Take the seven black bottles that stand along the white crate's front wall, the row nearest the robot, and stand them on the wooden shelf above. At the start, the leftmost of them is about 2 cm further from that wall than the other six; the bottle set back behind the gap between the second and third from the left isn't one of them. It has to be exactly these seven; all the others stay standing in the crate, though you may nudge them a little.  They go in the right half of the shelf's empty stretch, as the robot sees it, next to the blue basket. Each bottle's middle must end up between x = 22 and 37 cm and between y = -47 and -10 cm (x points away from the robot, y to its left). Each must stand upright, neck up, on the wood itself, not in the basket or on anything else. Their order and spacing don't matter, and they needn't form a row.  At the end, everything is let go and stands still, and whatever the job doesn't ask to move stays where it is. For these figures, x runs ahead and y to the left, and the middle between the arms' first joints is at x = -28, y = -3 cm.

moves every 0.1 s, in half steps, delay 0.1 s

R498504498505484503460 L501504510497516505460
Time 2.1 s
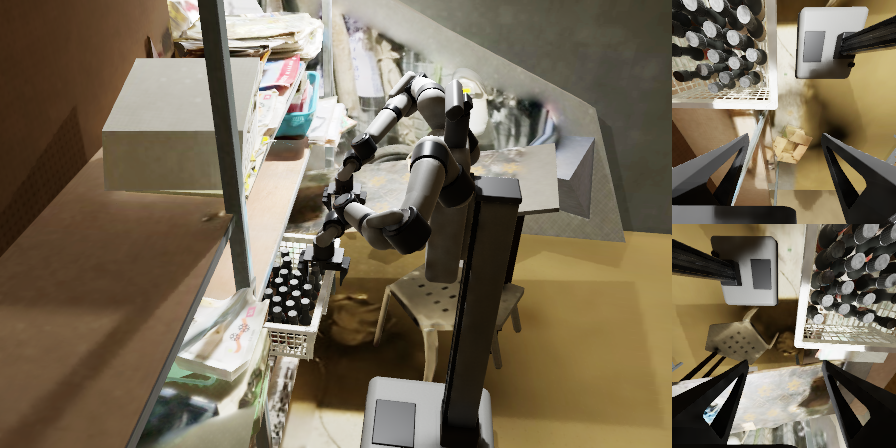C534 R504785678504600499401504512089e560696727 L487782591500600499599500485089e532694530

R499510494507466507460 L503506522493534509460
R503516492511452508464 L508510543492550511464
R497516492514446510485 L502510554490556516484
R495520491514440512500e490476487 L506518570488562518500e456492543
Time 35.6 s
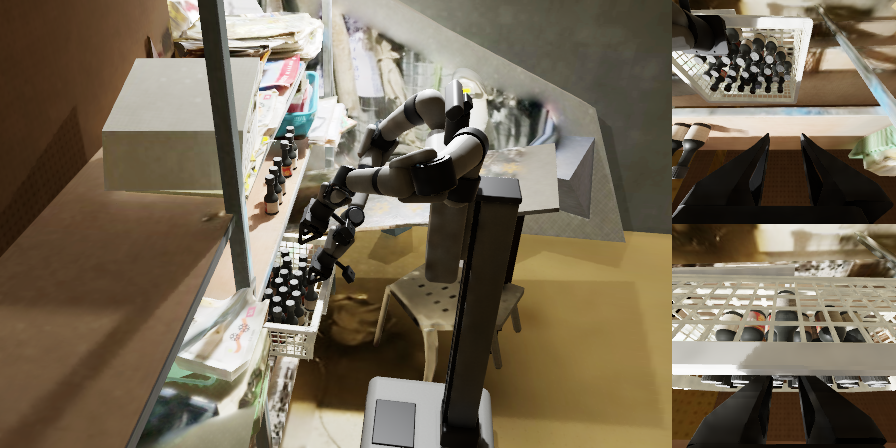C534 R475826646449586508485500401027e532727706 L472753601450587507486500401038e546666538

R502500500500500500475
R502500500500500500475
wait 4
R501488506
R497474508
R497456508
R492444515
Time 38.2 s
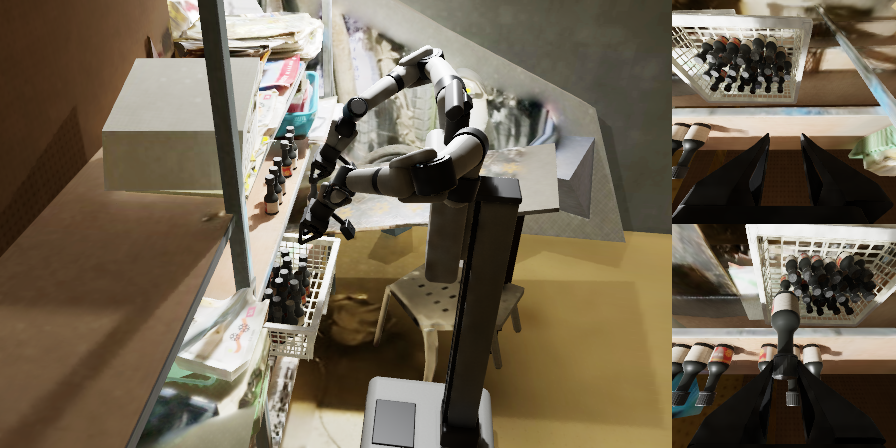C534 R477748685450587507487500401026e569674722 L472753601450587507486500401038e546666538

R466432598
R446448587
R432482560
R424504535
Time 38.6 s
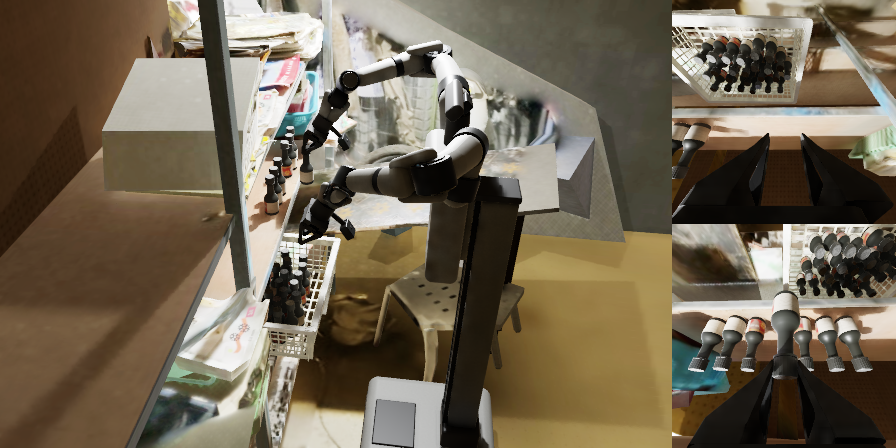C534 R465737705448585509484501401026e568672722 L472753601450587507486500401038e546666538

R434526516
R437524511
R446518504
R456518500
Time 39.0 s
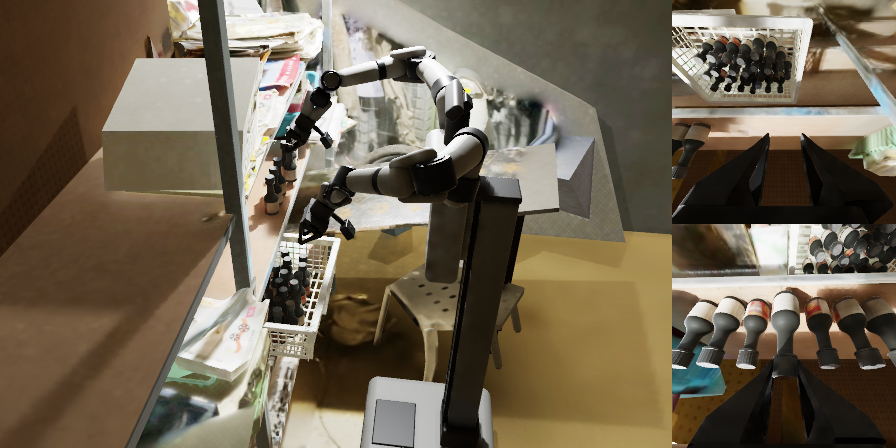C534 R454741708449586509484501401026e559676721 L472753601450587507486500401038e546666538

R475522495
R488518498
R493508497
R496500499
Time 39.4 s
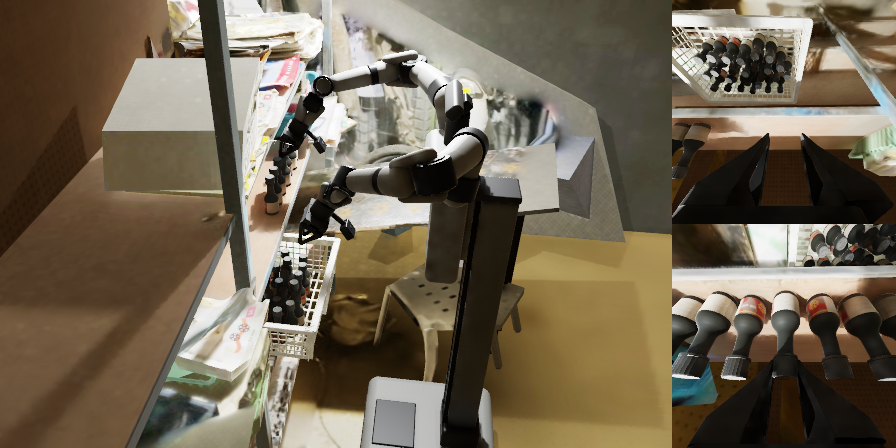C534 R452745708450586508486501401026e555678721 L472753601450587507486500401038e546666538

hold
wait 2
R498500498500500500514
R498500498500500500514
R498500500500500500513
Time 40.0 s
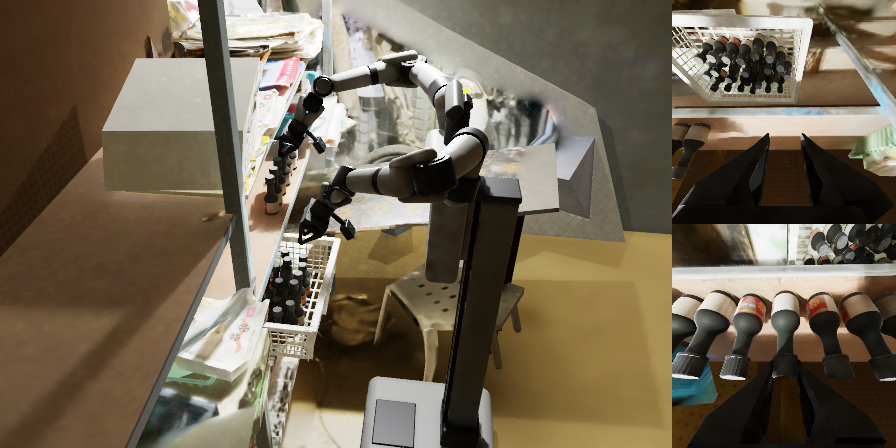C534 R451745707450586508486500401037e554679721 L472753601450587507486500401038e546666538

hold
hold
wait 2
R516498498
R532498495
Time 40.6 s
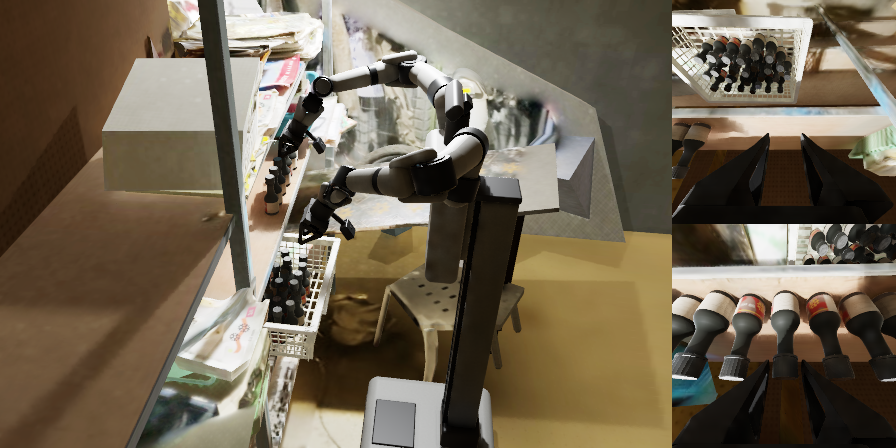C534 R453745707449586507486500401038e557678722 L472753601450587507486500401038e546666538

R559496492
R576496493
R574486495
R567488501
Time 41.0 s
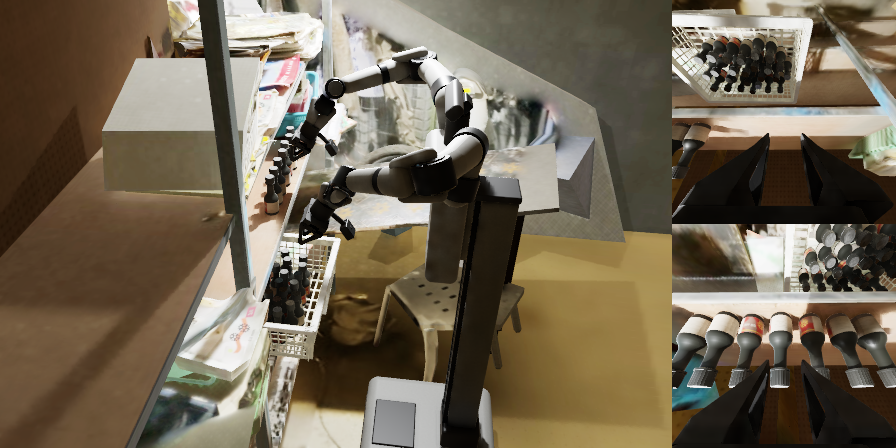C534 R466746704450586506487499401038e566675722 L472753601450587507486500401038e546666538

R551492501
R538494501
R518494501
R508496501
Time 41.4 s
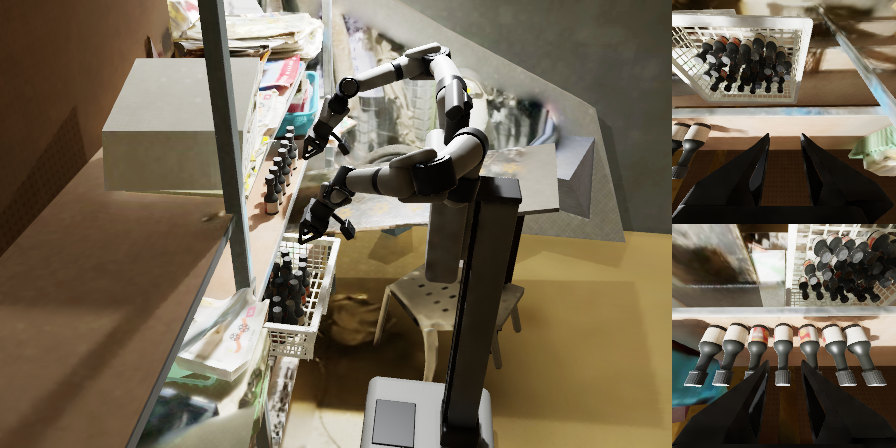C534 R472745704450586507487500401038e572673722 L472753601450587507486500401038e546666538

hold
hold
hold
hold
hold
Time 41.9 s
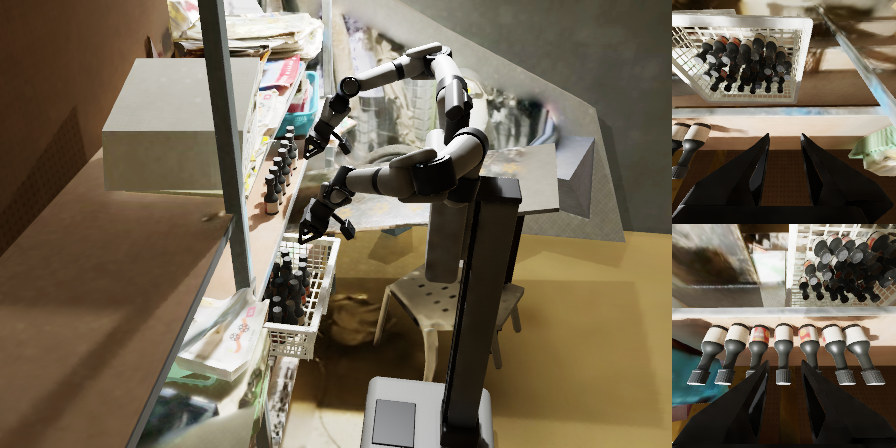C534 R472744705450586507486500401038e573672722 L472753601450587507486500401038e546666538

hold
hold
hold
hold
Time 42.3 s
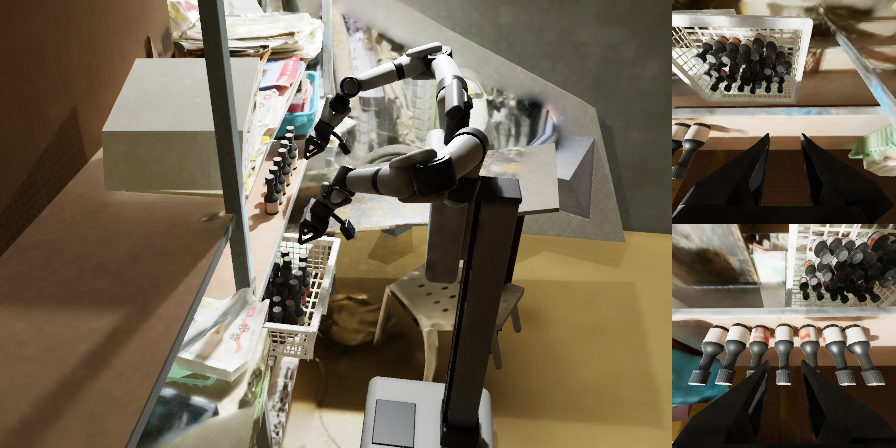C534 R472744704450586507486500401038e573672722 L472753601450587507486500401038e546666538

hold
hold
hold
hold
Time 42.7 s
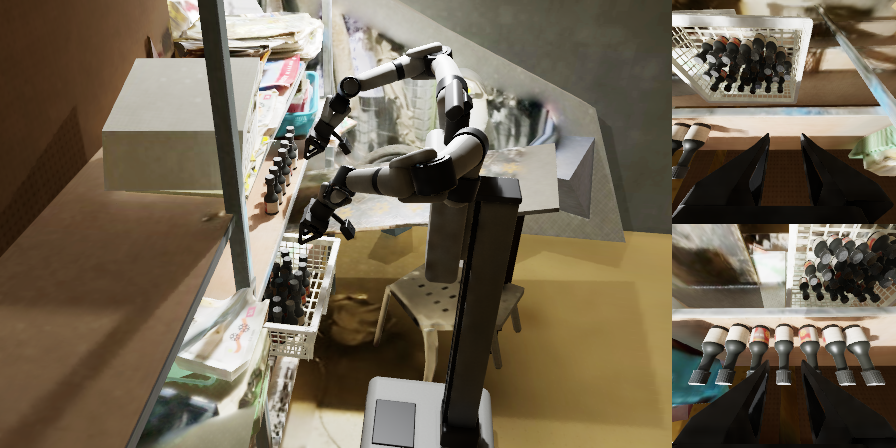C534 R472744704450586507486500401038e573672722 L472753601450587507486500401038e546666538

hold
hold
hold
hold
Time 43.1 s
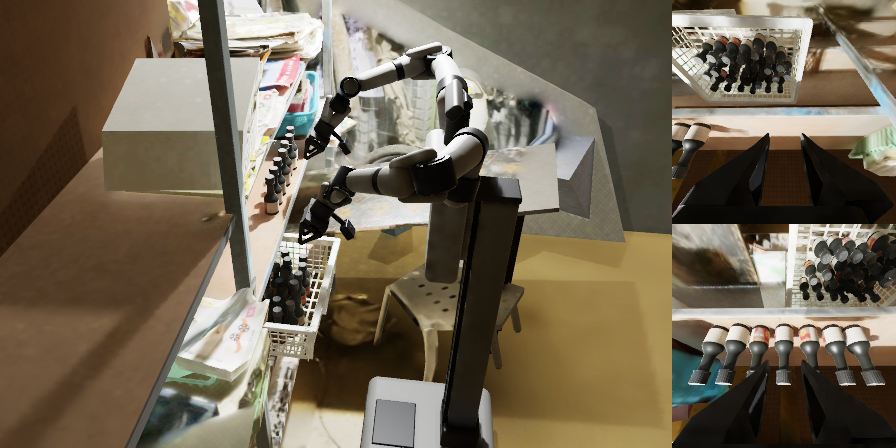C534 R472744704450586507486500401038e573672722 L472753601450587507486500401038e546666538

done
